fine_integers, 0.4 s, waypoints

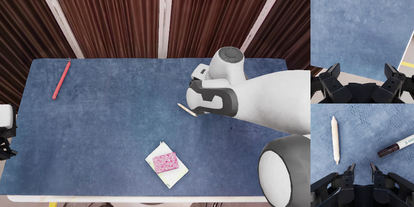R 557 -212 42, -1 -1 -100, 81 -58 -1, 28. L 362 462 162, 0 0 -100, -97 -26 0, 85. Camera 181 -1 884, 40 0 -91, 1 -100 1
55747,-21209,4215,-27930,-14379,208,2802,36176,46189,16196,-24926,19089,64,8475

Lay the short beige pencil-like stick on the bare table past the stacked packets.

55487,-20169,4153,-27960,-14397,97,6808,36155,46171,16194,-24927,19090,62,8455
